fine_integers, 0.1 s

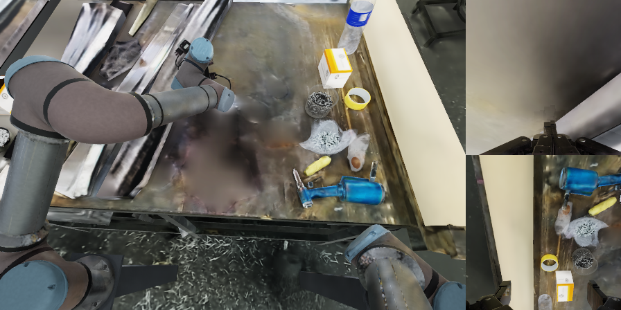R 373 -496 436, 49 -2 -87, 0 100 -2, 88. L 864 210 32, 59 24 -77, -36 93 1, 0. Camera 74 1 760, 44 4 -90, 4 -100 -2
37255,-49594,43617,-141,26310,-278,8759,86426,21048,3212,-4519,24139,1723,0

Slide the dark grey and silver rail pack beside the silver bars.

37256,-49595,43618,-141,26310,-278,8760,86539,21437,3646,-4537,24123,1737,39
